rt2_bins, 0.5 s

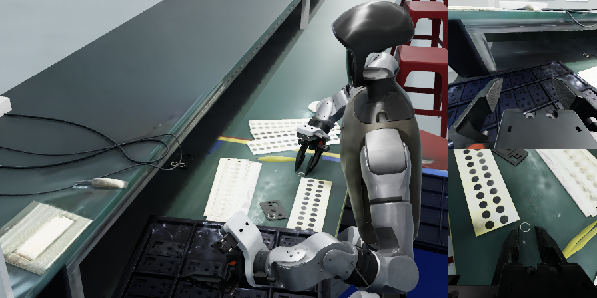R 119 -263 11, 36 58 -73, 85 -52 1, 25. L 295 280 152, 88 -36 -31, -37 -93 1, 82. Camera 176 995 764, 10 -87 -49, -99 -12 0

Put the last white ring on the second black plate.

0 128 129 128 127 129 127 214 128 128 128 128 128 128 0
